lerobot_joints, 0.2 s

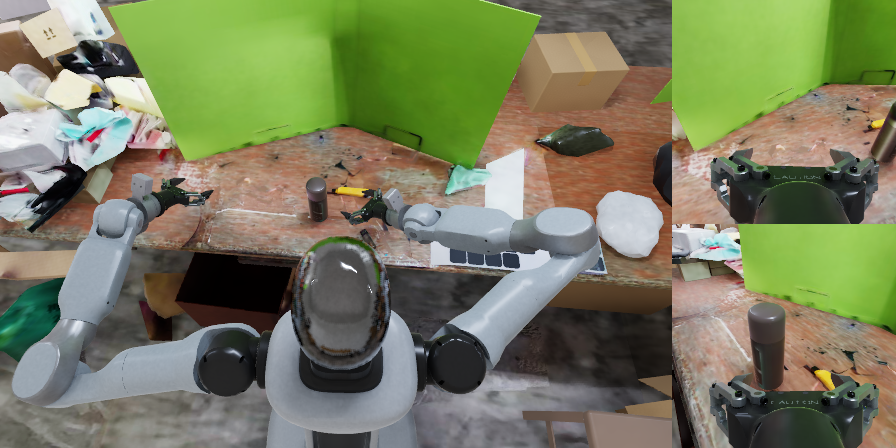R joints -136 -42 80 108 91 1 8, 556 -22 851, 58 62 -53, 75 -66 4, 101. L joints 101 -9 -75 -100 -71 34 24, 540 436 956, 76 -33 -56, -40 -92 -1, 101. Camera -161 -5 1913, 51 2 -86, 2 -100 -1
{"right_j1.pos": -135.9, "right_j2.pos": -42.0, "right_j3.pos": 79.9, "right_j4.pos": 108.3, "right_j5.pos": 90.6, "right_j6.pos": 0.8, "right_j7.pos": 8.3, "right_grip.pos": 100, "left_j1.pos": 101.4, "left_j2.pos": -9.0, "left_j3.pos": -75.2, "left_j4.pos": -99.9, "left_j5.pos": -70.5, "left_j6.pos": 33.5, "left_j7.pos": 23.8, "left_grip.pos": 100}

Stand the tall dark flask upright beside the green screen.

{"right_j1.pos": -138.5, "right_j2.pos": -47.5, "right_j3.pos": 80.9, "right_j4.pos": 106.6, "right_j5.pos": 93.0, "right_j6.pos": 2.4, "right_j7.pos": 9.7, "right_grip.pos": 100, "left_j1.pos": 101.4, "left_j2.pos": -9.0, "left_j3.pos": -75.2, "left_j4.pos": -99.9, "left_j5.pos": -70.5, "left_j6.pos": 33.5, "left_j7.pos": 23.8, "left_grip.pos": 100}
